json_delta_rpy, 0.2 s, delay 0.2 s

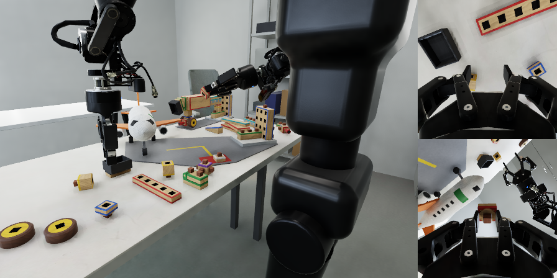R 361 4 224, 53 80 -29, -59 59 55, 31. L 395 338 85, -2 4 -100, -93 35 3, 56. Camera -131 587 296, 62 -73 -29, -77 -64 0

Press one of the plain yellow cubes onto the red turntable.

{"right": {"grip": 0.00}, "left": {"position": {"x": 15.4, "y": 9.9, "z": -2.0}, "rotation": {"roll": 2.8, "pitch": -1.5, "yaw": -2.4}, "grip": 0.66}}
